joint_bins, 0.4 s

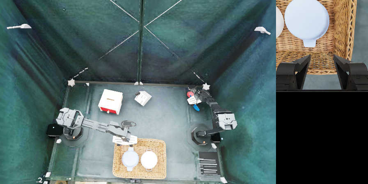R joints -87 -6 46 -1 51 -16, 255 -442 13, 0 0 -100, -38 93 0, 35. L joints -10 10 5 -8 75 -97, -96 75 105, -13 0 -99, 1 100 0, 46. Camera -281 14 1317, 43 -1 -90, 4 -100 2

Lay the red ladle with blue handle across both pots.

128 129 127 128 128 128 0 130 98 155 128 131 129 217
